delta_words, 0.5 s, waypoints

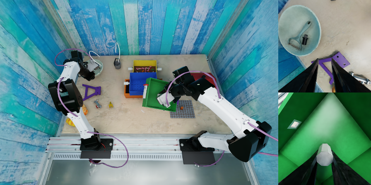R 115 641 348, -56 80 24, -52 -56 64, 26. L -363 742 561, 6 94 34, 80 16 -58, 32. Camera 852, -2 87 49, 100 2 0

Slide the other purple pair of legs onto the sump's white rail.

R close 26 L right 18 down 24 near 71 tipnear 6 ccw 38 tipright 11 open 27
